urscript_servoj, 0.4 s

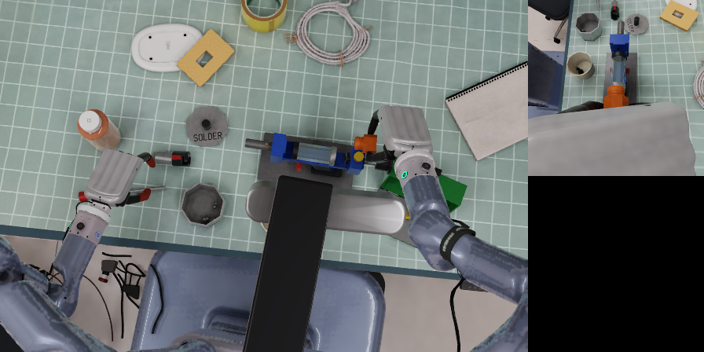R joints 73 -43 15 -117 22 37 -47, 435 -150 230, -8 51 -85, 100 3 -8, 31, tips -13 69 146, -28 114 143, -27 76 81, -46 82 80, -64 89 75. L joints -35 -82 20 -96 65 88 10, 342 263 102, 17 -61 -78, 96 -6 26, 42, tips 13 63 144, 28 121 142, 26 80 79, 43 82 74, 61 89 69. Camera 141 7 1386, 18 2 -98, 13 -99 0
servoj([1.2729, -0.7580, 0.2557, -2.0460, 0.3838, 0.6510, -0.8244]) # right
rq_move(178) # right
set_thumb([-0.013, 0.069, 0.146]) # right
set_index([-0.028, 0.114, 0.143]) # right
set_middle([-0.027, 0.076, 0.081]) # right
set_ring([-0.046, 0.082, 0.080]) # right
set_little([-0.064, 0.089, 0.075]) # right
servoj([-0.6107, -1.4251, 0.3549, -1.6764, 1.1341, 1.5308, 0.1815]) # left
rq_move(149) # left
set_thumb([0.013, 0.063, 0.144]) # left
set_index([0.028, 0.121, 0.142]) # left
set_middle([0.026, 0.080, 0.079]) # left
set_ring([0.043, 0.082, 0.074]) # left
set_little([0.061, 0.089, 0.069]) # left

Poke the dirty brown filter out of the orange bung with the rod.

rq_move(255) # right
servoj([-0.4812, -1.3678, 0.3761, -1.5046, 1.1279, 1.3810, -0.1174]) # left
rq_move(155) # left
